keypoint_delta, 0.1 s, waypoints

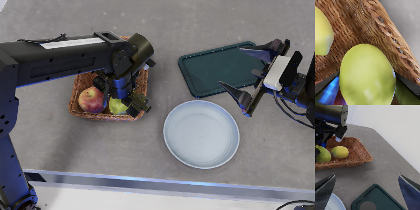R 169 492 411, -76 25 61, 52 -33 79, 85. L -87 658 428, -4 98 19, 78 15 -60, 65. Camera 712, 1 84 54, 100 -1 0

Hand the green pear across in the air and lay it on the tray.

R500501500500497500501498500 L499490501487497510516503489
